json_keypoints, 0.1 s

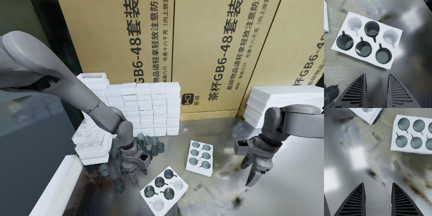R 389 -359 182, 1 0 -100, 98 -21 1, 74. L 420 140 91, -8 -16 -98, -87 49 -1, 61. Base. Camera 51 24 778, 84 1 -55, 1 -100 0
{"right": {"points": [388.4, -359.1, 302.4, 342.9, -349.5, 182.1, 435.3, -369.3, 182.7]}, "left": {"points": [429.7, 159.4, 209.1, 384.6, 159.7, 90.7, 455.2, 119.6, 91.5]}, "base": [0.0, 0.0, 0.000]}

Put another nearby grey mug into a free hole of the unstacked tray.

{"right": {"points": [388.5, -359.2, 302.3, 342.9, -349.5, 182.1, 435.2, -369.3, 182.5]}, "left": {"points": [430.8, 238.8, 205.3, 386.3, 241.1, 86.5, 460.8, 205.4, 86.6]}}
